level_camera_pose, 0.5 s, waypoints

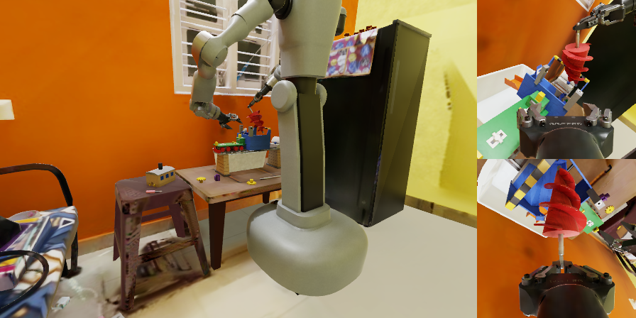R 69 28 1519, -70 72 2, -20 -16 -97, 7. L -10 136 1360, 64 42 65, 76 -48 -44, 80. Camera 450, 0 25 97, 100 -1 0
R517507630430572502480484403007 L498534590564542565576452456080

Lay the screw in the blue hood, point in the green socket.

R515530630438578499478482404000
